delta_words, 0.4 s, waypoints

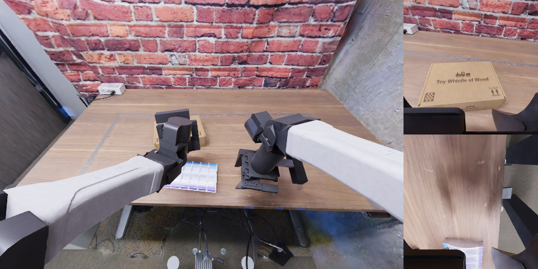R 108 460 251, -7 99 11, -11 10 -99, 73. L -77 434 381, -6 39 92, 99 -7 10, 74. Camera 544, -1 73 69, 100 2 0

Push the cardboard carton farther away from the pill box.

R right 18 down 3 away 4 tipaway 1 cw 2 tipright 5 open 1 L left 10 down 30 near 6 tipnear 4 ccw 3 tipleft 2
